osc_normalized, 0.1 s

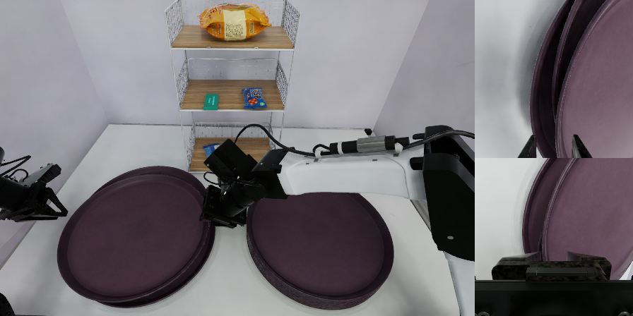R 253 73 91, 13 54 -83, -2 84 54, 33. L 259 442 94, 20 -42 -89, 2 -90 43, 29. Camera -84 5 589, 75 0 -66, 1 -100 1

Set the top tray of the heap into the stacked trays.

[-0.006, 0.004, -0.020, -0.005, -0.001, -0.001, 0.28, -0.003, 0.001, -0.014, 0.000, 0.000, 0.000, 0.39]
